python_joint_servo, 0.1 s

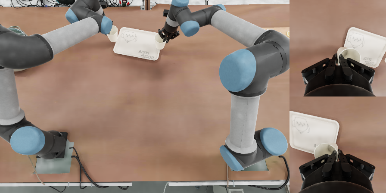R joints -159 -52 77 -118 -82 21, 616 -107 111, 0 14 -99, 1 -99 -14, 6. L joints -209 -53 80 -121 -97 -31, 679 264 110, 0 -14 -99, 2 -99 14, 6. Camera -86 10 998, 35 1 -94, 0 -100 -1
right.servo_j([-2.767, -0.912, 1.350, -2.060, -1.437, 0.362])
right.gripper.move(0.006)
left.servo_j([-3.652, -0.926, 1.399, -2.112, -1.691, -0.533])
left.gripper.move(0.006)

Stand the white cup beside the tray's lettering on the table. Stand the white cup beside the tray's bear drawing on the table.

right.servo_j([-2.866, -1.012, 1.541, -2.138, -1.432, 0.263])
right.gripper.move(0.000)
left.servo_j([-3.563, -0.952, 1.467, -2.148, -1.699, -0.444])
left.gripper.move(0.000)
